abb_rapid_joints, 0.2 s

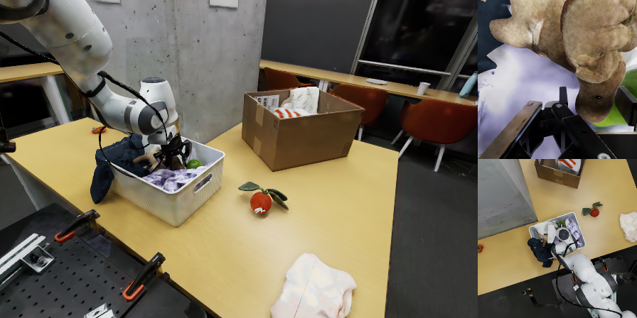R joints 16 47 -4 -103 1 159 121, 671 138 102, 17 1 -99, 93 -32 16, 54. Camera 168 -435 621, 72 44 -54, 55 -83 6
MoveAbsJ [15.6,46.6,-4.0,-102.9,0.9,158.8,120.8], vmax, fine, tool0;
g_MoveTo 53.6;

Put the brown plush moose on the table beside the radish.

MoveAbsJ [15.1,47.0,-3.5,-102.3,0.9,158.7,120.7], vmax, fine, tool0;
g_MoveTo 53.5;
